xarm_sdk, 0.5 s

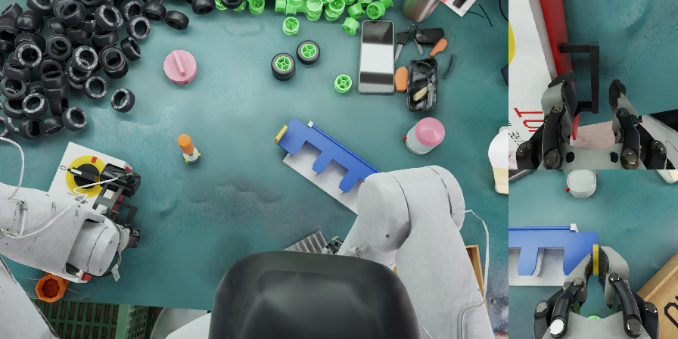R 316 -227 57, 71 -44 -55, -53 -85 0, 6. L 244 295 61, 17 -5 -98, -27 -96 0, 39. Camera 167 31 1299, 17 1 -99, 7 -100 0
right.set_servo_cartesian([316.4, -227.4, 57.1, 179.8, -56.3, -31.6])
right.set_gripper_position(45)
left.set_servo_cartesian([244.3, 294.9, 60.7, -179.9, -10.3, -15.7])
left.set_gripper_position(274)

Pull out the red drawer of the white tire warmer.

right.set_servo_cartesian([316.3, -227.5, 57.2, 179.8, -56.3, -31.7])
right.set_gripper_position(0)
left.set_servo_cartesian([244.4, 293.6, 44.1, -180.1, -10.3, -15.9])
left.set_gripper_position(272)
